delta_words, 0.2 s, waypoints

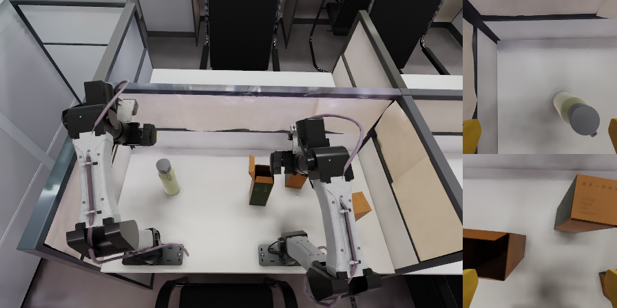R 202 642 380, 0 87 49, 100 -2 2, 94. L -279 615 450, 3 88 48, 100 -3 -1, 94. Camera 931, 2 84 54, 100 -3 0

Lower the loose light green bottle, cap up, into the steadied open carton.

R left 14 down 13 near 26 tipaway 4 cw 4 tipright 1
